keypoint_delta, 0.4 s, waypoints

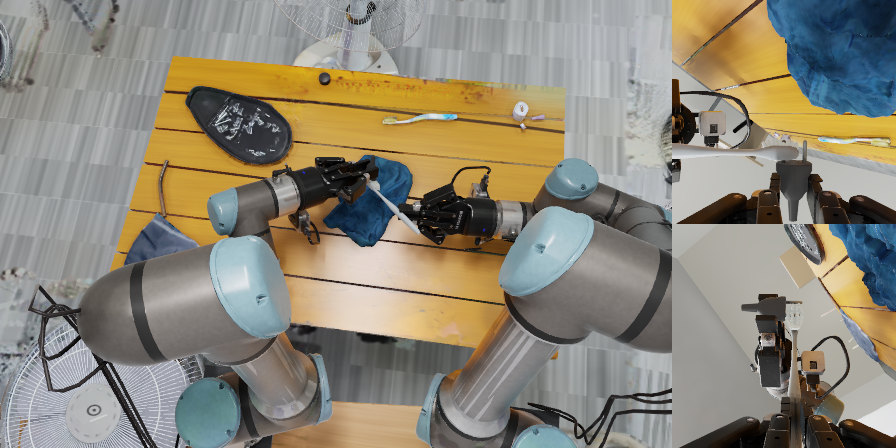R 57 1043 326, -99 -14 5, -15 81 -57, 11. L -10 1059 421, 83 39 40, -55 42 73, 26. Camera 1207, -7 96 28, 100 7 0

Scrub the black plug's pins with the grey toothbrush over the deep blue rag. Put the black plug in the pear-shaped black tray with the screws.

R476489507493525475501509490 L506488507507513470480535507
